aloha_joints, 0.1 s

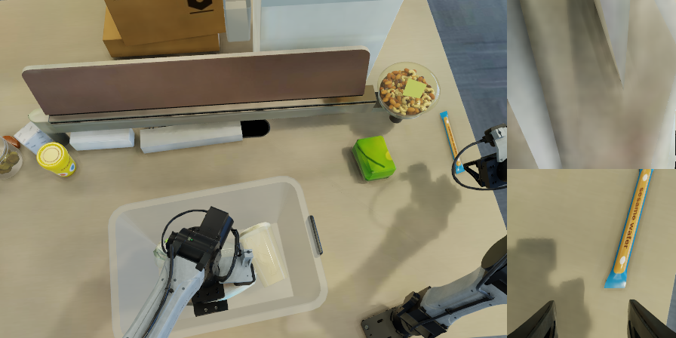R joints -61 104 80 -48 -30 -56, 269 -619 115, 56 1 -83, 0 -100 -1, 47. L joints -42 106 83 -74 4 57, 226 90 89, -13 2 -99, -98 15 14, 98. Camera 112 30 951, 37 -14 -92, -35 -94 0
[-0.729, 1.856, 1.457, -1.289, 0.076, 0.995, 0.99, -1.062, 1.820, 1.395, -0.832, -0.520, -0.977, 0.48]

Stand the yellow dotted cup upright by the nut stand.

[-0.729, 1.851, 1.491, -1.308, 0.070, 0.994, 1.00, -1.062, 1.820, 1.395, -0.832, -0.520, -0.977, 0.49]
